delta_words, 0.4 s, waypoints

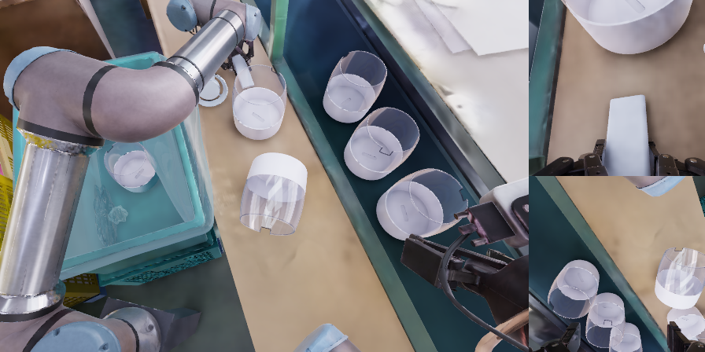R 242 325 54, 11 88 46, -98 2 20, 88. L -30 714 711, 37 91 -18, -90 30 -32, 44. Camera 740, 6 91 41, 100 -6 0

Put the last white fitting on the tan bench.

L left 3 up 11 tipaway 0 open 26
